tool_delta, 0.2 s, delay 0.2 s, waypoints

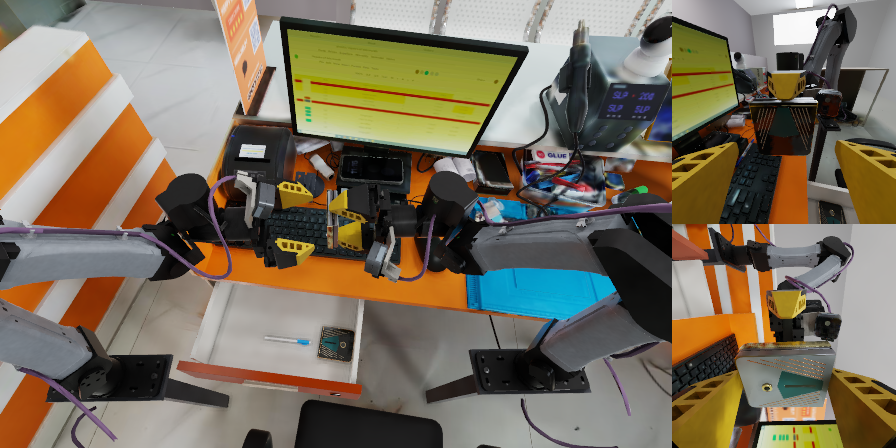R 4 488 298, -100 1 -2, -1 -100 1, 78. L -47 482 297, 100 1 6, 6 -1 -100, 92. Camera 707, 1 86 52, 100 -1 0

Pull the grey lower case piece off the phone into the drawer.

R500501500501499500486 L496494530496500500501
